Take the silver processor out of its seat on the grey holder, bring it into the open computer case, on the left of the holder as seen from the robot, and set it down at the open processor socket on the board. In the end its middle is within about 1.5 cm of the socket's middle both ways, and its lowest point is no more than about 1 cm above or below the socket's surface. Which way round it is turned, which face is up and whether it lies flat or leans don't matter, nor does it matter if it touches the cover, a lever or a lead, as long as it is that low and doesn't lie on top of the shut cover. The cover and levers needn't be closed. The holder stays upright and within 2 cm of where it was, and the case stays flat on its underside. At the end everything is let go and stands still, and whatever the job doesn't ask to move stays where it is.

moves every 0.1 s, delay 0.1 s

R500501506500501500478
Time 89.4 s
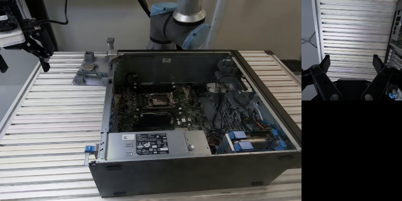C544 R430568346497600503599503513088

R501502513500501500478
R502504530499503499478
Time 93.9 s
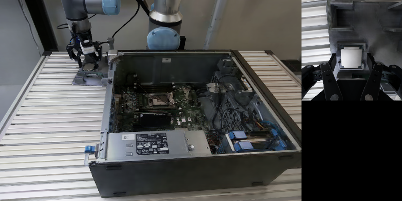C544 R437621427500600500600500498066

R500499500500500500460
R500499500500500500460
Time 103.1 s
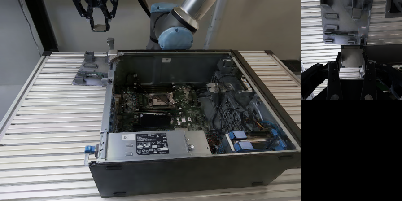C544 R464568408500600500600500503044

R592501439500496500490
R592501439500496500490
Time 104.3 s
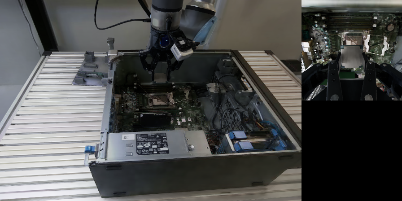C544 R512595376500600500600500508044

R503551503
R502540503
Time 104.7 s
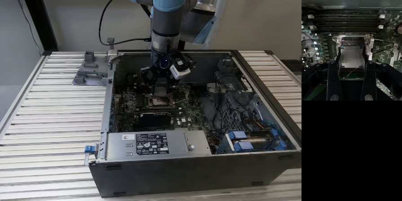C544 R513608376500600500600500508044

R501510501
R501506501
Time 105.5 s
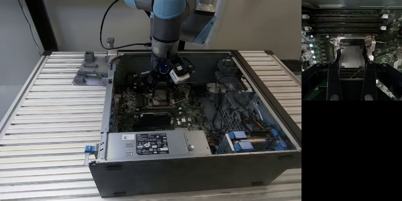C544 R514612376500600500600500508044

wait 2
R500504500
R501508501
R501511501
R501513501
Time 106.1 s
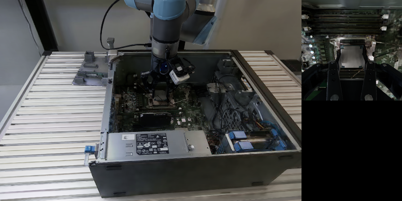C544 R514612376500600500600500508044

R501512501
R501510500
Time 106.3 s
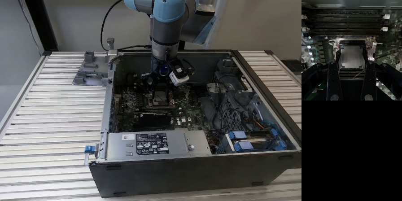C544 R514614376500600500600500508044

R501507500
R501505500
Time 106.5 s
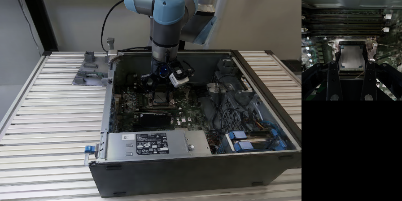C544 R514615376500600500600500508044

R501503500
hold
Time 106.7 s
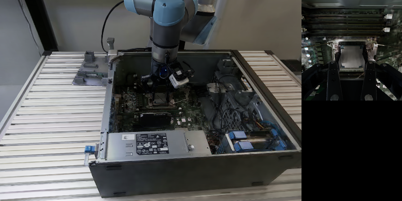C544 R514616376500600500600500508044

hold
hold
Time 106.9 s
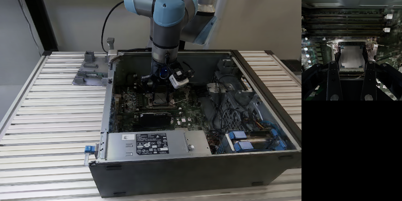C544 R514616377500600500600500508044

hold
R500500500500500500514
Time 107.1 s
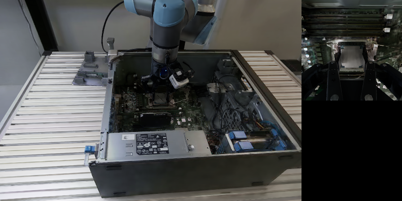C544 R514616377500600500600500508044

R500499500500500500513
R500494500500500500513
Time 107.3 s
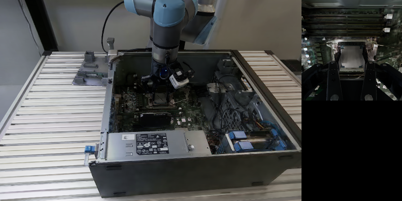C544 R514616377500600500600500508044

R500489500500500500513
R500474500500500500513
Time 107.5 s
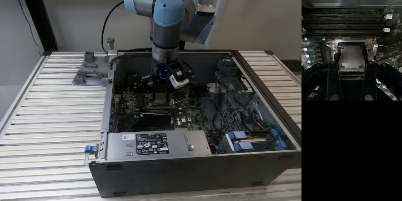C544 R514616377500600500600500508051

R499461499
R499443499
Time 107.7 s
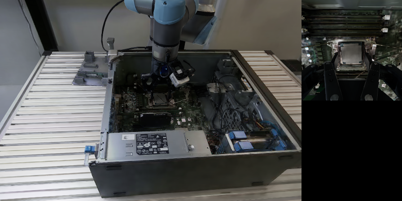C544 R514614377500600501600500508057

R499429499
R499423500
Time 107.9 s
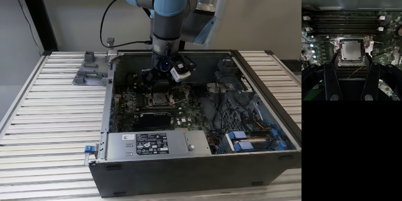C544 R514606376500600501600500508057

R499420500
R499428501
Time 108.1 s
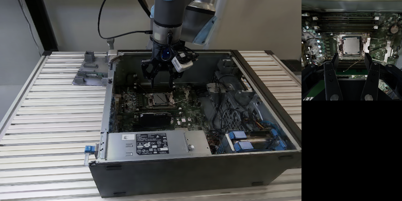C544 R514599376500600501600500508057

R500436501
R500450501
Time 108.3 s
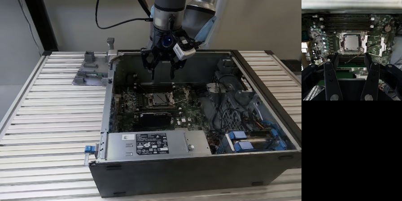C544 R514590376500600501600500508057

R500461500
R499474500
